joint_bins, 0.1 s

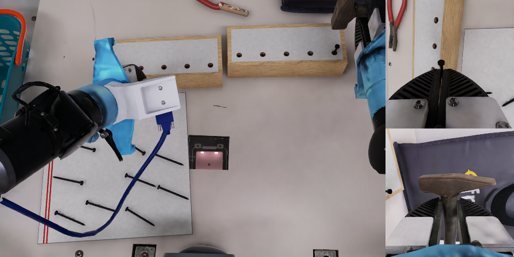R joints 24 89 -28 32 -49 77, 410 -203 155, 98 0 -20, 20 -7 98, 19. L joints -31 79 -40 25 20 35, 321 143 88, 59 -17 -79, -80 -13 -58, 2. Camera 1 -1 708, 37 8 -93, 4 -100 -7

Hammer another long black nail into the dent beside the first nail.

128 128 128 128 128 128 0 124 135 127 122 110 117 0
